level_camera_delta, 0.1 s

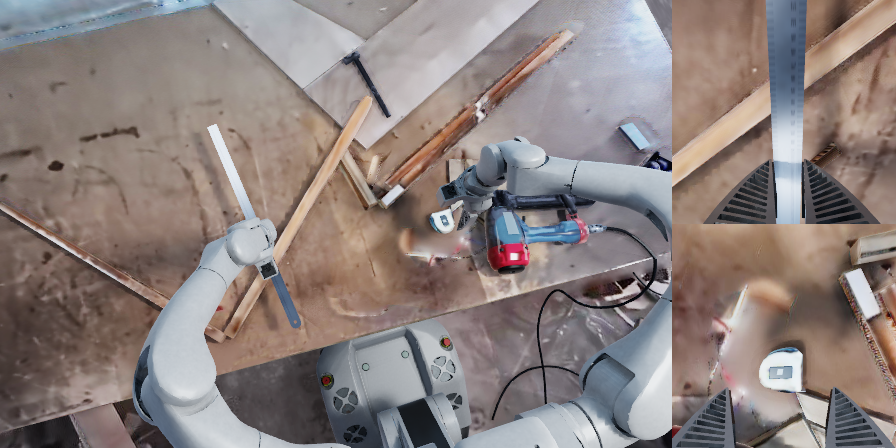R 319 1176 372, -5 100 -2, -30 0 95, 92. L -211 1190 304, -13 95 28, -91 0 -41, 25. Camera 1300, 0 96 27, 100 0 0

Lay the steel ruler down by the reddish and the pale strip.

R492507500500500500501 L462502505500502500494
